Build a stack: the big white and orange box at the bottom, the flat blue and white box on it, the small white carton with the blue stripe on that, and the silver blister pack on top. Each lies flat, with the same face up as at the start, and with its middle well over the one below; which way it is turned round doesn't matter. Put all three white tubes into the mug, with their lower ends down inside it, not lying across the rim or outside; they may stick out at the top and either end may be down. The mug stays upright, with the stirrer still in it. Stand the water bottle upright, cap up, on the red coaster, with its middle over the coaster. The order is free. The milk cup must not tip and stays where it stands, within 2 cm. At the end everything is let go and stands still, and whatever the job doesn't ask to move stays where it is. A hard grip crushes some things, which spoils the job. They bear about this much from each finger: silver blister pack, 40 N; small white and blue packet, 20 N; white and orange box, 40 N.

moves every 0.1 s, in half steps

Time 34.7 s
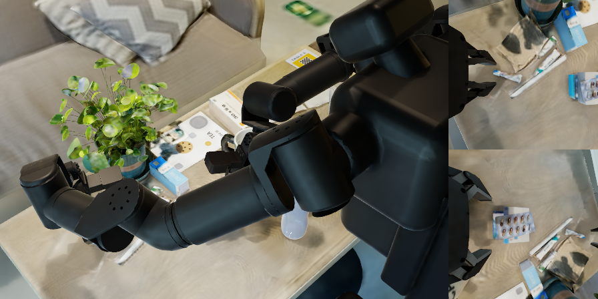C545 R507779478468594487463500593102e584697527 L423778457516598506533500406037e469692405

R498512498 L502508502500506500489
R498514498 L502508502500506502500
R500514498500502500500 L502508502500506500500
R500514498 L504508503500506500500
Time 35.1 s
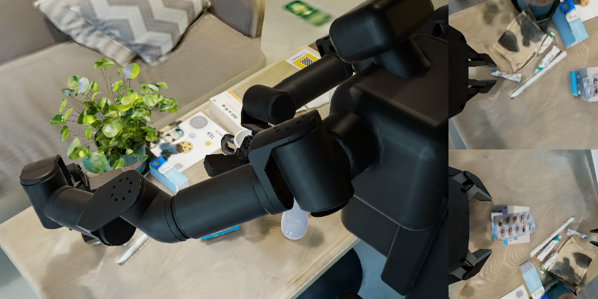C545 R506781478468594487464500593102e584697526 L424780458516599505529500404031e470692409

R498512498 L501506504500506500500
R498512498 L504508503
R498512498 L504508503
R498514498 L504510501
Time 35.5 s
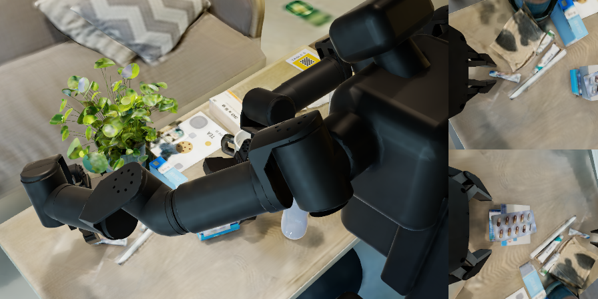C545 R506783478468594487464500593102e583698525 L424781458516599505526501404031e470691412

R498512498 L506512501500502500500
R498512500 L506514501
R498512500 L506510501
R498514498 L506510501500502500500
